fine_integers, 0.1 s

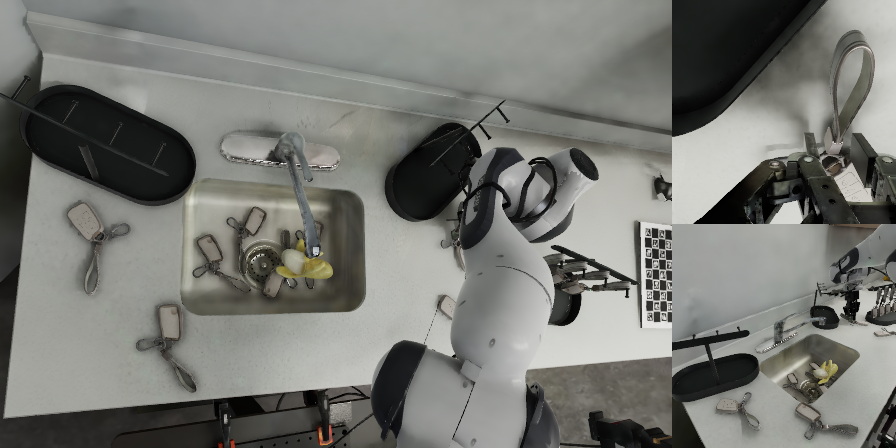R 559 -444 176, -22 3 -97, -13 -99 0, 30. Camera 441 204 1018, 15 -36 -92, -4 -93 36
55883,-44399,17602,-31043,2029,3508,3041

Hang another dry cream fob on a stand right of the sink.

56767,-44620,17080,-31076,2041,2941,3077
